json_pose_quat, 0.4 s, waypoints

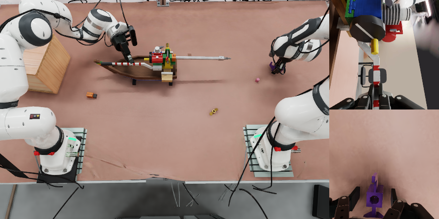R 429 -662 15, 0 0 -100, 87 -50 0, 57. L 378 165 178, -88 -47 2, 2 -1 100, 12. Camera -225 8 1027, 37 -1 -93, -2 -100 0
{"right": {"position": [0.429, -0.662, 0.015], "rotation": [0.000, 0.865, 0.501, 0.001], "gripper": 0.057}, "left": {"position": [0.378, 0.165, 0.178], "rotation": [0.607, 0.603, -0.358, -0.373], "gripper": 0.012}}

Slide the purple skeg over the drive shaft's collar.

{"right": {"gripper": 0.015}, "left": {"rotation": [0.607, 0.604, -0.357, -0.373], "gripper": 0.000}}
